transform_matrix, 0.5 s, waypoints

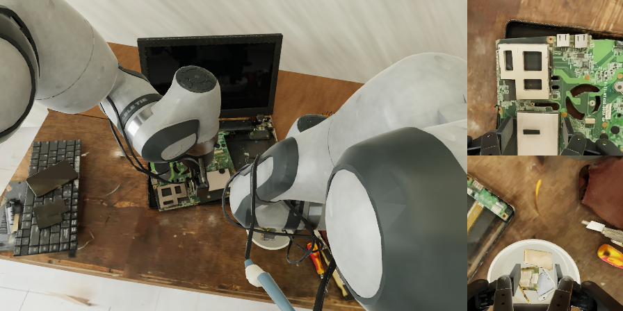R 379 -145 33, -1 0 -100, -66 -75 0, 47. L 454 57 30, 0 1 -100, 93 35 1, 63. Camera 4 -22 845, 55 0 -83, 11 -99 8
right matrix: 0.755 -0.656 -0.008 0.379 -0.656 -0.755 0.004 -0.145 -0.009 0.002 -1.000 0.033; gripper: 0.047
left matrix: -0.355 0.935 0.003 0.454 0.935 0.355 0.009 0.057 0.008 0.006 -1.000 0.030; gripper: 0.063

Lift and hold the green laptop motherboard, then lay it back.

right gripper: 0.046
left matrix: -0.362 0.932 0.007 0.455 0.932 0.362 0.011 0.056 0.008 0.010 -1.000 0.020; gripper: 0.064
